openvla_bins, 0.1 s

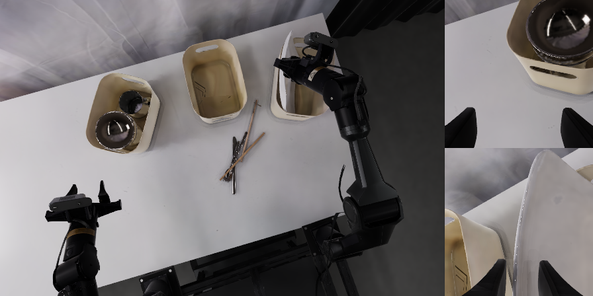R 184 -235 700, -32 -52 80, 90 11 43, 23. L -354 107 661, -28 -64 71, 95 -10 28, 60. Camera 918, 0 -7 -100

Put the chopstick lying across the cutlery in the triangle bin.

127 141 121 123 131 131 62 128 128 128 128 128 128 153
